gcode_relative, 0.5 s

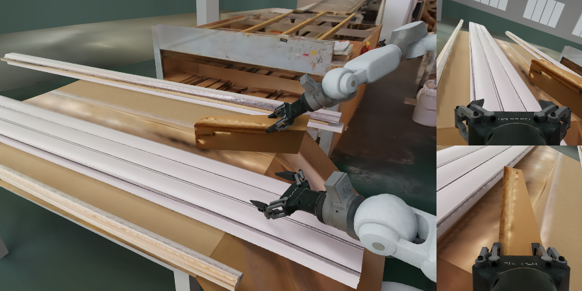R 629 -81 129, 75 12 -65, 41 -85 31, 49. L 479 268 156, 91 -30 -30, -21 -94 28, 102. Camera 261 825 626, 46 -73 -51, -85 -53 0

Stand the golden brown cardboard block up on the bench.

T1 G91 G1 X-12.9 Y-18.2 Z-0.6 A-9.6 B-4.6 C7.2 S12.0
T2 G91 G1 X-57.1 Y36.4 Z-8.5 A-11.4 B4.2 C-3.2 S101.8
